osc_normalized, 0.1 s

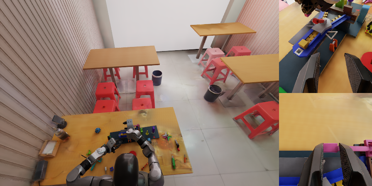R 428 9 96, 73 1 -68, 7 -100 5, 19. L 278 101 131, 55 -68 -49, -80 -60 -6, 32. Camera -74 -67 1085, 67 -2 -74, -6 -100 -3

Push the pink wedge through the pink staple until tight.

[0.003, -0.006, 0.002, 0.000, 0.000, 0.000, 0.84, 0.000, 0.000, 0.000, 0.000, 0.000, 0.000, 0.24]
